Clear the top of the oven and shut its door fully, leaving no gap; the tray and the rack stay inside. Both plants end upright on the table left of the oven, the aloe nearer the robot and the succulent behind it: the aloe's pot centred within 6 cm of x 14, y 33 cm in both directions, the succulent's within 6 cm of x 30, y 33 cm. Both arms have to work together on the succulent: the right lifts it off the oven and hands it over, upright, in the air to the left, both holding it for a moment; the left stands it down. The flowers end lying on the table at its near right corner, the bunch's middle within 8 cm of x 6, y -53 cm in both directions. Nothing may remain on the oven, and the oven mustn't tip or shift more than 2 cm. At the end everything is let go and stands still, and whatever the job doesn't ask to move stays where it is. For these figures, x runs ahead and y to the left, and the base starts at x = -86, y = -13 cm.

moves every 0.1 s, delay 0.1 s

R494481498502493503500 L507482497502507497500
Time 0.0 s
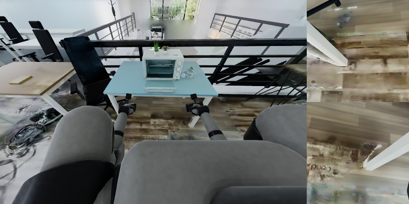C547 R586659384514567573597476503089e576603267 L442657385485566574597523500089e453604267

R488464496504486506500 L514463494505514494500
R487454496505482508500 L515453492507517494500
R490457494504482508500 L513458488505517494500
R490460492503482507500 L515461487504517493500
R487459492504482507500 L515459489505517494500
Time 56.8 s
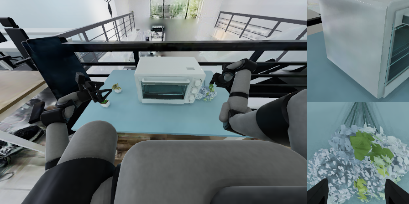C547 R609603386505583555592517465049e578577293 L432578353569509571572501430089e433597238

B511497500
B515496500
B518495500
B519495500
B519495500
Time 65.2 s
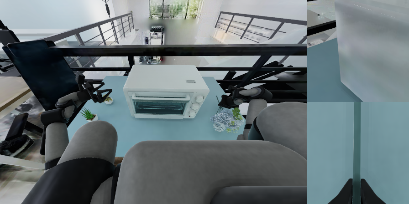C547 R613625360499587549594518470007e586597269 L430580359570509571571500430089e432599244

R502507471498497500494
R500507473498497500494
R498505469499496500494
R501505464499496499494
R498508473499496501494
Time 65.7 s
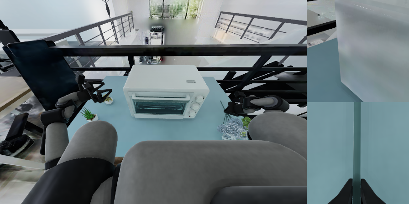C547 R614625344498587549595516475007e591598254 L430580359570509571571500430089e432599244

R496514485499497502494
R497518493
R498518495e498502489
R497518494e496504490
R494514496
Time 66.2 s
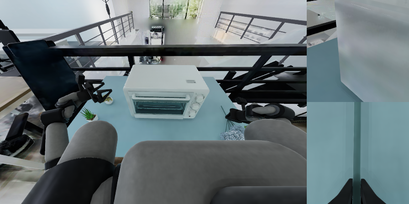C547 R615631337497588547596516477007e593598245 L430580359570509571571500430089e432599244

R494512498
R496511498
R496511498
R497511498
R496511497
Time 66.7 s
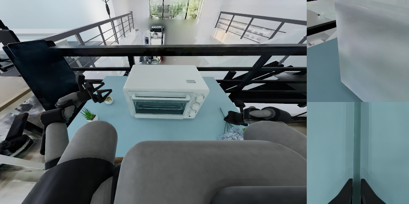C547 R615635336496588548596516477007e593598242 L430580359570509571571500430089e432599244

R497508498500499501526
R497506499500499501526
R497504500500499501521
R496504500
R496504500
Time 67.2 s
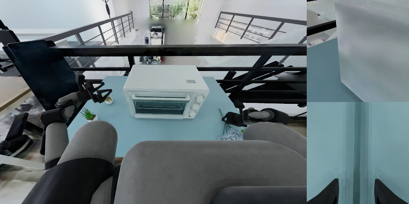C547 R615636336496588548596516478031e593598241 L430580359570509571571500430089e432599244

R498504500
R499502500
hold
hold
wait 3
R501483503500500500530
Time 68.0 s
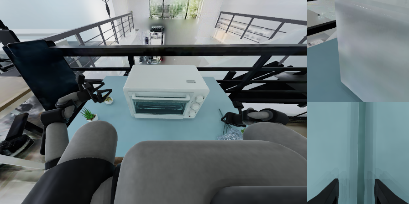C547 R614636336495588548596517478031e593598242 L430580359570509571571500430089e432599244

R501464506500500500530
R504448511502501499540
R504444514503500499532
R505469506500500499521
R507486501499502498507
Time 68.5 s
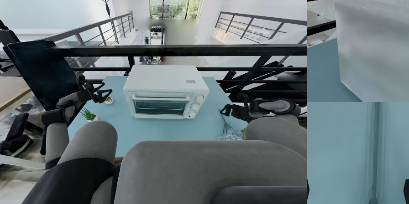C548 R617622333493587549596518481086e598597241 L435582353570509571571500430089e436599238

R502493500e501499500 L500496499e500500500
R500496500e502504500 Le500506501
Re503506500 L501503500e500508501
R502498500e504505500 L500503500e499507501
R502498500e504505500 Le498507501
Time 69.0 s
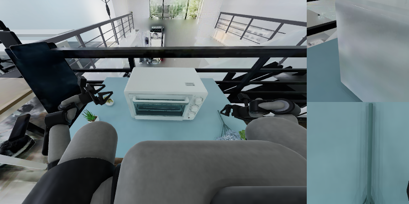C548 R617621334495587548596518479089e597594243 L434582355570509571571499430089e435598239

Re504505499 Le498507501
Re504505499 Le498507501
Re504505499 Le498507501
Re504505499 Le498507501
Re504505499 Le497507501
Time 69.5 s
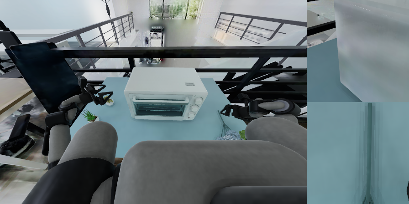C548 R617621334495587548596517478089e597594243 L434583355570508571571500430089e436598239

Re504505499 Le497506501
Re504505499 Le497507501
Re504505499 Le497506502
Re504505499 Le497506502
Re504505499 Le497506502
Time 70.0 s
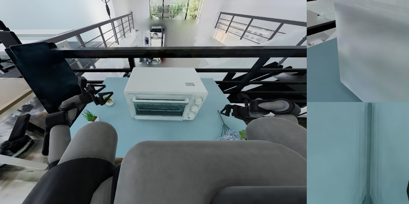C548 R617621334495587548596517478089e597594243 L434583355570508571571500430089e436598239

Re504505499 Le497506502
Re504505499 Le497507502
Re504505499 Le497507502
Re504505499 Le497507502
Re504505499 Le497507501
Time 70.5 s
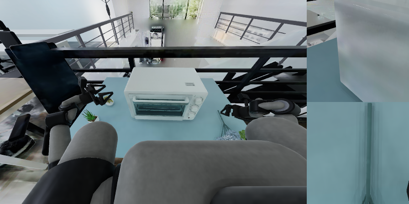C548 R617621334495587548596517478089e597594243 L434583355570508571571500430089e436598239

Re504505499 Le497507501
Re504505499 Le498507502
Re504505499 Le498507501
Re504505499 Le497507502
done
